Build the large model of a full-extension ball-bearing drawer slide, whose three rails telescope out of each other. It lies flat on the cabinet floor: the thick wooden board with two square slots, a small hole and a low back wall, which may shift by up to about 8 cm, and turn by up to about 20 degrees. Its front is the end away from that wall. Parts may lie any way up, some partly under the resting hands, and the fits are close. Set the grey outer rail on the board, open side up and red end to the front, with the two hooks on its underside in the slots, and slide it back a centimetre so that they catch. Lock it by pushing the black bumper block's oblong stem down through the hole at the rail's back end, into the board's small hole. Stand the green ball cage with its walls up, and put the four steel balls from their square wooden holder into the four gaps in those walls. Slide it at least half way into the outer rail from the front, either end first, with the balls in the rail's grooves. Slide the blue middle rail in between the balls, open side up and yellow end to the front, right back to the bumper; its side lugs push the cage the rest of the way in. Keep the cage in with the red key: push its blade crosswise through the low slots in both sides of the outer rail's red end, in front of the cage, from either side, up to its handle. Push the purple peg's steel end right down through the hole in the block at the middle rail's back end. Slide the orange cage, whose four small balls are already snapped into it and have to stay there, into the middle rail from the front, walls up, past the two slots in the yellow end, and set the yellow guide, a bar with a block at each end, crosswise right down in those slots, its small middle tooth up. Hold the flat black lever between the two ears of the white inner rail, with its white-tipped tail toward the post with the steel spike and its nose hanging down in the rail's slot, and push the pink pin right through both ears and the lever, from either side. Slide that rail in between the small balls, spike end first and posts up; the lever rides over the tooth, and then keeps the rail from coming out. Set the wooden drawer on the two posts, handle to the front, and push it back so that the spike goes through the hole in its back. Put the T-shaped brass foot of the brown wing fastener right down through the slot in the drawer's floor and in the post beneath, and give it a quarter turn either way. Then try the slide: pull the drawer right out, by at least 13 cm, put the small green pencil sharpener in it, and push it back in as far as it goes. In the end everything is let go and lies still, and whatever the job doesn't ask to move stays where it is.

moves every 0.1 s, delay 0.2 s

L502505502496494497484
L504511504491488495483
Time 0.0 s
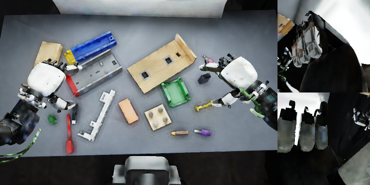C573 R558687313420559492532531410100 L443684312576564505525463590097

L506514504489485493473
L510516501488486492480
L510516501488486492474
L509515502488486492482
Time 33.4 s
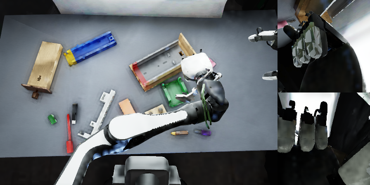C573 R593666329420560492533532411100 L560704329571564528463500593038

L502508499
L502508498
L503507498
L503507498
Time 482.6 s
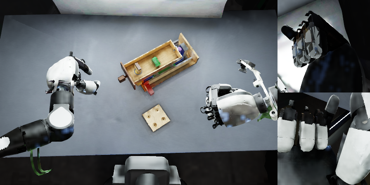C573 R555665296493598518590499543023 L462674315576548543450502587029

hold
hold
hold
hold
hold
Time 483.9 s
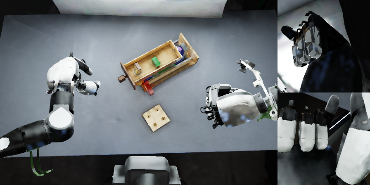C573 R555665296493598518590499543023 L462673315576548543450502587029

hold
hold
hold
hold
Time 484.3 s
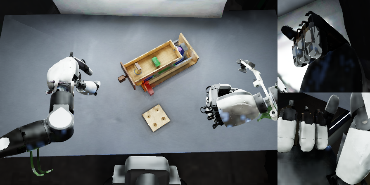C573 R555665296493598518590499543023 L462673315576548543450502587029

done
